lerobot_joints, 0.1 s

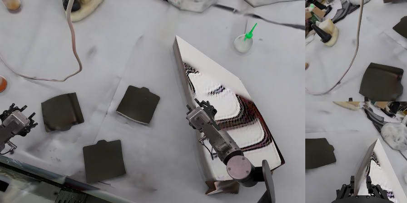R joints -23 16 3 -127 -22 26 31, 428 -193 148, 85 29 -43, 48 -75 45, 25. L joints 28 42 -16 -117 0 22 -33, 424 325 122, 78 -26 -57, -57 -67 -47, 25. Camera 152 5 875, 37 -8 -92, -5 -100 7
{"right_j1.pos": -23.0, "right_j2.pos": 15.8, "right_j3.pos": 3.0, "right_j4.pos": -126.9, "right_j5.pos": -22.4, "right_j6.pos": 26.4, "right_j7.pos": 31.1, "right_grip.pos": 35, "left_j1.pos": 27.7, "left_j2.pos": 42.2, "left_j3.pos": -16.2, "left_j4.pos": -116.7, "left_j5.pos": -0.1, "left_j6.pos": 22.0, "left_j7.pos": -32.9, "left_grip.pos": 36}

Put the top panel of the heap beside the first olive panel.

{"right_j1.pos": -20.7, "right_j2.pos": 21.1, "right_j3.pos": -12.4, "right_j4.pos": -130.8, "right_j5.pos": -38.1, "right_j6.pos": 33.4, "right_j7.pos": 30.8, "right_grip.pos": 35, "left_j1.pos": 34.0, "left_j2.pos": 47.1, "left_j3.pos": -16.0, "left_j4.pos": -116.5, "left_j5.pos": 7.8, "left_j6.pos": 10.3, "left_j7.pos": -32.0, "left_grip.pos": 36}
